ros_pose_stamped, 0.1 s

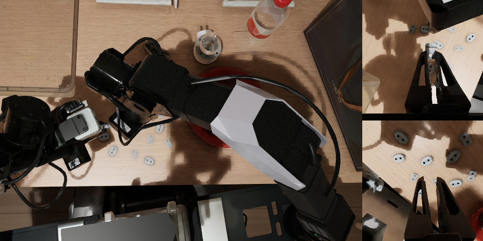R 239 5 82, -11 22 -97, 62 -75 -24, 12. L 228 64 123, 21 -68 -70, -95 -30 0, 8. Camera 149 -19 850, 10 -9 -99, -14 -99 8
right_pose: {position: {x: 0.2393, y: 0.0055, z: 0.0825}, orientation: {x: -0.936, y: -0.331, z: 0.014, w: 0.122}}
right_gripper: {position: 0.0118}
left_pose: {position: {x: 0.2281, y: 0.0639, z: 0.1230}, orientation: {x: 0.743, y: -0.545, z: 0.312, w: 0.230}}
left_gripper: {position: 0.0081}

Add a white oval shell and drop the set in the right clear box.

right_pose: {position: {x: 0.2336, y: 0.0128, z: 0.0770}, orientation: {x: -0.910, y: -0.396, z: -0.027, w: 0.117}}
right_gripper: {position: 0.0208}
left_pose: {position: {x: 0.2358, y: 0.0870, z: 0.1324}, orientation: {x: 0.733, y: -0.558, z: 0.312, w: 0.234}}
left_gripper: {position: 0.0032}
